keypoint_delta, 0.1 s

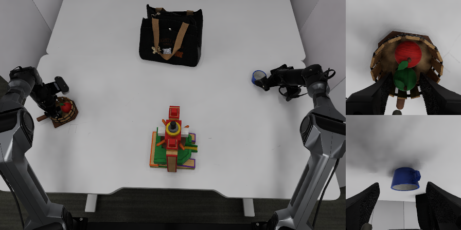R 381 803 569, -36 77 53, -83 0 -56, 83. L -451 817 420, -2 100 -4, 59 -1 -81, 48. Camera 848, 0 90 45, 100 0 0

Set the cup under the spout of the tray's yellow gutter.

R483523510516500501501500509 L501479499503501498493498511
